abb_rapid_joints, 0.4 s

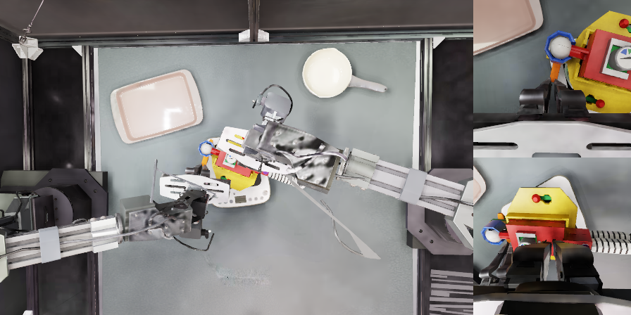R joints -19 24 -8 11 67 88, 119 12 122, -15 19 -97, -36 -93 -12, 0. L joints 4 10 28 25 51 83, 97 121 71, 33 0 -94, -10 -99 -3, 0. Camera 149 -1 773, -3 6 -100, 0 -100 -6
T_ROB_R: MoveAbsJ [-19.4,24.1,-8.2,11.4,67.0,88.0], vmax, fine, tool0;
T_ROB_R: g_MoveTo 0.0;
T_ROB_L: MoveAbsJ [4.5,10.4,28.0,24.7,51.5,82.9], vmax, fine, tool0;
T_ROB_L: g_MoveTo 0.0;

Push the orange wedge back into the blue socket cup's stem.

T_ROB_R: MoveAbsJ [-19.2,24.0,-8.8,10.9,67.9,88.6], vmax, fine, tool0;
T_ROB_L: MoveAbsJ [2.4,8.5,29.1,24.4,53.0,81.3], vmax, fine, tool0;
